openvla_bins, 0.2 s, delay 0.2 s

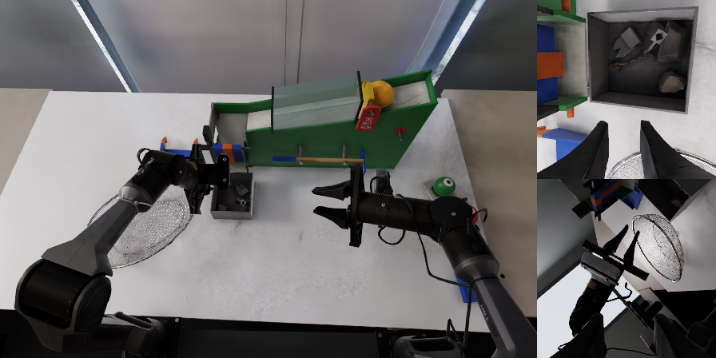R 103 43 631, -86 -10 50, 9 94 34, 36. L -153 10 809, 18 14 97, 0 99 -14, 24. Camera 875, -2 -46 -89

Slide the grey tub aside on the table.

128 128 128 128 128 128 93 131 134 130 118 131 129 57
